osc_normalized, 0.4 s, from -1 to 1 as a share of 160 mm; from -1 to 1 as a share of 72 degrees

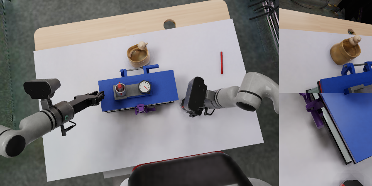R 252 -176 46, 11 23 -97, 91 -40 0, 61. L 319 140 165, 36 -57 -74, -26 -82 51, 20. Camera 155 35 984, 18 -3 -98, -17 -98 0

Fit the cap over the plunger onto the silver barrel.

[0.008, 0.017, -0.063, 0.000, 0.000, 0.000, -0.90, 0.000, 0.000, 0.000, 0.000, 0.000, 0.000, 0.39]
